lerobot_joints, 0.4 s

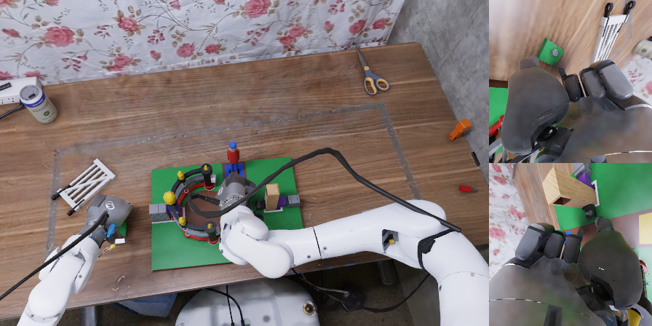R joints 2 -29 -99 -114 -81 -42 73, 471 -36 74, 12 -66 -74, -97 -24 6, 34, tips -69 -143 225, -66 -187 228, -24 -140 128, -9 -151 127, 10 -155 115. L joints 68 58 11 -111 59 -5 -21, 482 307 29, 2 26 -96, 100 -8 0, 51, tips -73 143 210, -72 205 210, -31 151 116, -11 156 108, 6 158 101. Camera 112 38 1037, 45 -8 -89, -17 -98 0
{"right_j1.pos": 1.5, "right_j2.pos": -29.4, "right_j3.pos": -98.7, "right_j4.pos": -114.4, "right_j5.pos": -81.0, "right_j6.pos": -42.3, "right_j7.pos": 73.3, "right_grip.pos": 36, "right_thumb_x.pos": -69.3, "right_thumb_y.pos": -142.8, "right_thumb_z.pos": 225.4, "right_index_x.pos": -65.6, "right_index_y.pos": -187.1, "right_index_z.pos": 228.0, "right_middle_x.pos": -23.8, "right_middle_y.pos": -140.1, "right_middle_z.pos": 127.6, "right_ring_x.pos": -8.9, "right_ring_y.pos": -151.2, "right_ring_z.pos": 126.9, "right_little_x.pos": 10.0, "right_little_y.pos": -154.8, "right_little_z.pos": 115.2, "left_j1.pos": 67.5, "left_j2.pos": 58.0, "left_j3.pos": 11.3, "left_j4.pos": -111.1, "left_j5.pos": 58.7, "left_j6.pos": -5.3, "left_j7.pos": -21.4, "left_grip.pos": 54, "left_thumb_x.pos": -72.6, "left_thumb_y.pos": 142.8, "left_thumb_z.pos": 209.7, "left_index_x.pos": -71.9, "left_index_y.pos": 204.5, "left_index_z.pos": 210.3, "left_middle_x.pos": -30.5, "left_middle_y.pos": 151.2, "left_middle_z.pos": 115.5, "left_ring_x.pos": -10.7, "left_ring_y.pos": 155.9, "left_ring_z.pos": 108.2, "left_little_x.pos": 5.9, "left_little_y.pos": 158.2, "left_little_z.pos": 101.2}

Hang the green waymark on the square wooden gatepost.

{"right_j1.pos": 1.5, "right_j2.pos": -29.4, "right_j3.pos": -98.7, "right_j4.pos": -114.4, "right_j5.pos": -81.0, "right_j6.pos": -42.3, "right_j7.pos": 73.3, "right_grip.pos": 38, "right_thumb_x.pos": -69.2, "right_thumb_y.pos": -143.0, "right_thumb_z.pos": 225.3, "right_index_x.pos": -65.5, "right_index_y.pos": -186.8, "right_index_z.pos": 227.9, "right_middle_x.pos": -23.8, "right_middle_y.pos": -140.1, "right_middle_z.pos": 127.6, "right_ring_x.pos": -8.9, "right_ring_y.pos": -151.2, "right_ring_z.pos": 126.9, "right_little_x.pos": 10.0, "right_little_y.pos": -154.8, "right_little_z.pos": 115.2, "left_j1.pos": 66.8, "left_j2.pos": 57.2, "left_j3.pos": 12.9, "left_j4.pos": -108.4, "left_j5.pos": 59.7, "left_j6.pos": -5.9, "left_j7.pos": -19.4, "left_grip.pos": 57, "left_thumb_x.pos": -72.5, "left_thumb_y.pos": 143.0, "left_thumb_z.pos": 209.7, "left_index_x.pos": -71.8, "left_index_y.pos": 204.3, "left_index_z.pos": 210.3, "left_middle_x.pos": -30.5, "left_middle_y.pos": 151.2, "left_middle_z.pos": 115.5, "left_ring_x.pos": -10.8, "left_ring_y.pos": 155.9, "left_ring_z.pos": 108.1, "left_little_x.pos": 5.9, "left_little_y.pos": 158.3, "left_little_z.pos": 101.1}
